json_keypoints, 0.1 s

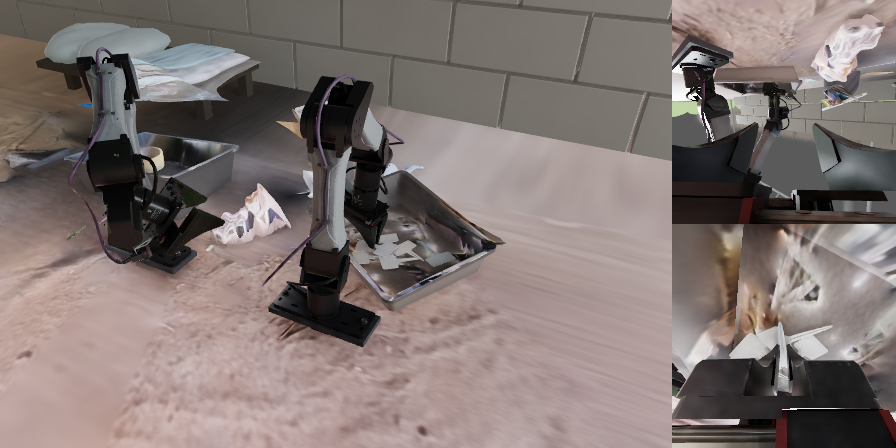R 267 -208 39, 3 12 -99, 98 -20 1, 11. L 2 35 197, 65 -34 -68, 51 86 6, 87. Camera -699 -635 790, 73 39 -56, 47 -88 -1
{"right": {"points": [263.5, -222.7, 158.1, 252.0, -205.1, 38.9, 282.2, -211.3, 39.1]}, "left": {"points": [-76.6, 75.7, 278.3, 28.8, 81.3, 200.1, -25.5, -10.6, 193.4]}}

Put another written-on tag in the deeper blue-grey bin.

{"right": {"points": [264.2, -223.8, 188.6, 257.9, -205.4, 69.8, 277.5, -209.4, 69.8]}}
